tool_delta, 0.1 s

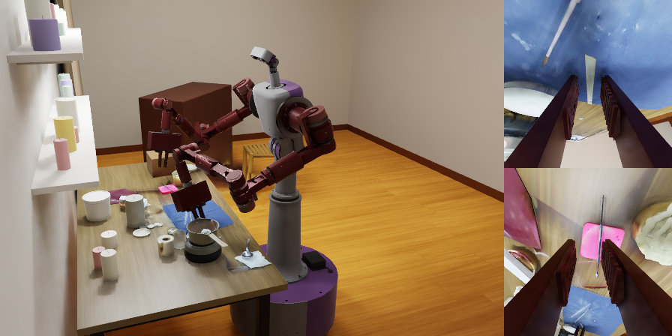R -444 749 2097, -11 97 -22, 79 22 57, 21. L -209 850 1670, 34 90 -29, 66 -1 75, 20. Base. Head 0 57. Camera 873, 0 34 94, 100 0 0

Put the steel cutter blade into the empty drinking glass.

R500500500500500500501 L501500500500500500499 B500500500 E500500
